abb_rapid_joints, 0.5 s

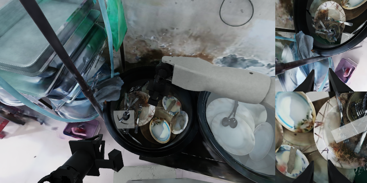R joints -61 -38 86 99 13 6 80, 475 -44 880, -20 9 -98, 41 91 1, 20. L joints -47 20 2 -163 -66 19 67, 251 174 1054, 66 -25 -71, -75 -11 -66, 21. Torso joints -258. Base. Head -3 60. Camera 166 58 1511, 49 -2 -87, -3 -100 0
T_ROB_R: MoveAbsJ [-61.4,-38.0,86.3,98.8,13.5,5.6,80.3], vmax, fine, tool0;
T_ROB_R: g_MoveTo 20.5;
T_ROB_L: MoveAbsJ [-47.2,19.6,2.2,-162.6,-65.6,19.2,66.8], vmax, fine, tool0;
T_ROB_L: g_MoveTo 21.1;
Set_torso [-258.2];
Set_base [0.0,0.0,0.0];
Set_head [-2.9,60.1];

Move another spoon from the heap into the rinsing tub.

T_ROB_R: MoveAbsJ [-62.1,-30.7,89.5,92.8,13.8,4.4,79.4], vmax, fine, tool0;
T_ROB_R: g_MoveTo 20.3;
T_ROB_L: g_MoveTo 21.7;
